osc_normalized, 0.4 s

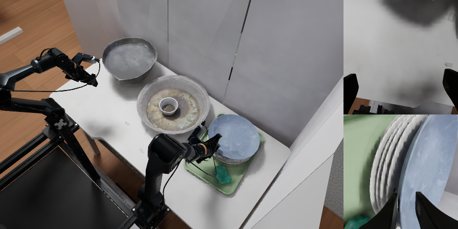R 377 -340 92, 73 -15 -66, 65 -12 75, 21. L 194 300 212, 33 -2 -94, 29 -95 12, 99. Camera -173 -561 1198, 42 37 -83, 66 -75 0

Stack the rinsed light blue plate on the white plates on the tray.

[-0.134, 0.028, 0.005, 0.002, 0.010, 0.001, 0.56, 0.000, 0.000, 0.000, 0.000, 0.000, 0.000, -1.00]
